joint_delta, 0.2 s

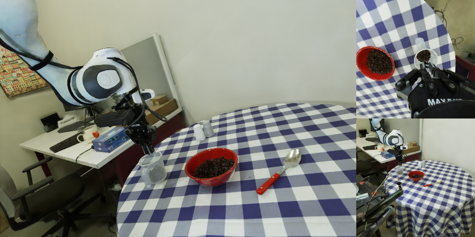R joints 22 29 -13 -125 12 153 0, 554 78 113, 0 0 -100, 1 100 0, 15. Camera 133 -399 382, 76 57 -30, 49 -82 -31

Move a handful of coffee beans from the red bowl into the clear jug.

R493522510500510521493485
